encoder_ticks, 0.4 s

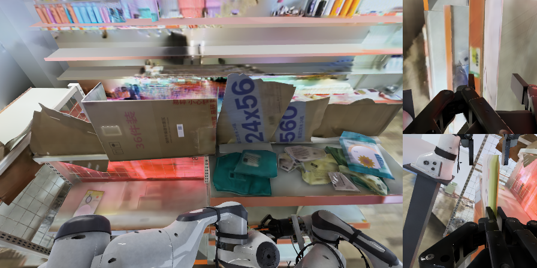R joints 47 -64 -117 -170 -8 120 31, 205 -227 150, -7 100 -7, 91 9 40, 8. L joints -5 -6 -73 -134 25 135 -10, 174 -146 206, 40 -1 -92, 91 5 40, 50. Camera -57 33 1085, 70 0 -72, 0 -100 0
2588,1323,720,119,1958,3414,2400,8,1992,1983,1220,525,2329,3584,1931,50

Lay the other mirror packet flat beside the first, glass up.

2588,1323,720,119,1957,3414,2400,0,1993,1982,1218,524,2330,3585,1929,10
